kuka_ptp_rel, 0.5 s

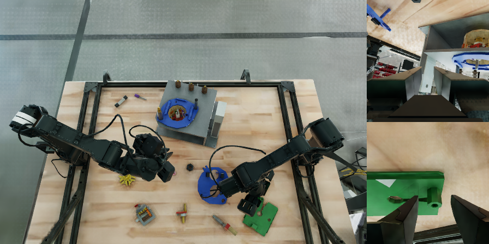R joints 24 108 60 -60 -25 52, -160 -269 30, -27 -42 -87, 84 -55 0, 34. L joints -20 86 58 -25 -40 -53, -25 80 178, 44 -67 -60, 73 65 -19, 16. Camera -310 19 1023, 43 1 -90, 0 -100 -1

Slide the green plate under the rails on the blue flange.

R: PTP_REL {A1 0.46, A2 0.16, A3 -0.99, A4 1.38, A5 -0.14, A6 0.48}
R: GRIP(33.1)
L: GRIP(15.8)
